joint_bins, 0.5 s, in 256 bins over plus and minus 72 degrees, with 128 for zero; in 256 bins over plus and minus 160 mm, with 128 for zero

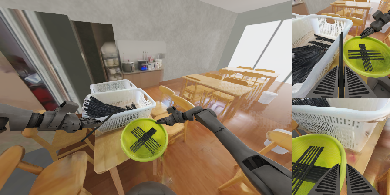R joints -33 -34 -18 -98 13 -45 54, 583 -59 106, 35 72 -60, 85 -52 -13, 16. L joints 98 56 -63 -132 -44 53 -53, 416 328 274, 56 -50 -66, -67 -74 0, 14. Base. Camera 48 26 672, 86 2 -51, 1 -100 -1

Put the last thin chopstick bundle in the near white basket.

128 128 128 128 128 128 128 25 88 131 147 130 92 147 176 0 128 128 128
